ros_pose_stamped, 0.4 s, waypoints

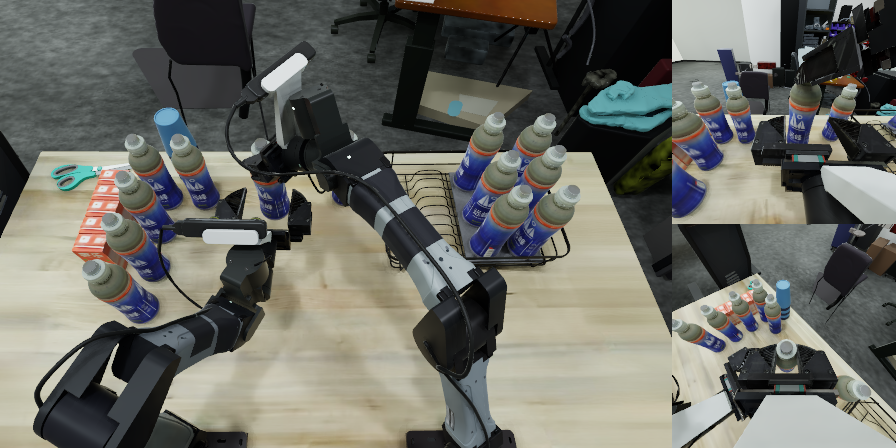R 486 124 285, 52 68 -52, 80 -60 1, 38. L 440 115 209, 100 -4 -1, -4 -100 1, 92. Camera -2 -5 848, 50 -2 -86, -1 -100 1
right_pose: {position: {x: 0.4860, y: 0.1244, z: 0.2846}, orientation: {x: -0.780, y: -0.391, z: -0.440, w: 0.213}}
right_gripper: {position: 0.0379}
left_pose: {position: {x: 0.4405, y: 0.1154, z: 0.2091}, orientation: {x: 0.710, y: -0.010, z: 0.704, w: 0.016}}
left_gripper: {position: 0.0917}

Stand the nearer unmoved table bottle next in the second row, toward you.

right_pose: {position: {x: 0.4852, y: 0.1249, z: 0.2764}, orientation: {x: -0.785, y: -0.394, z: -0.429, w: 0.211}}
right_gripper: {position: 0.0000}
left_pose: {position: {x: 0.4401, y: 0.1162, z: 0.2114}, orientation: {x: 0.707, y: -0.009, z: 0.707, w: 0.015}}
left_gripper: {position: 0.0916}
